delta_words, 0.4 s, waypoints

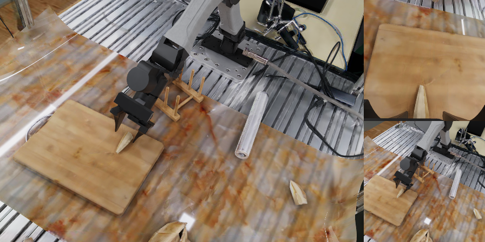R -60 755 502, -44 71 -55, -88 -21 43, 55. Camera 800, 10 80 59, 99 -13 0

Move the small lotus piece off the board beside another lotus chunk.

R left 1 down 9 near 5 tipleft 1 close 3
